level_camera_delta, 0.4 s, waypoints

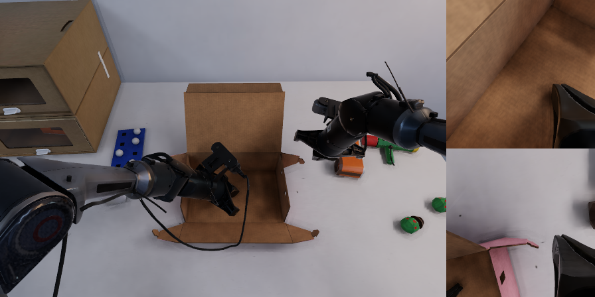R 216 489 402, -4 93 37, 96 14 -25, 0. L 16 561 345, 54 77 34, 55 -2 -83, 0. Camera 575, -1 76 65, 100 1 0

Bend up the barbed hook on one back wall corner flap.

R486534500500500500500 L494512500499499504500
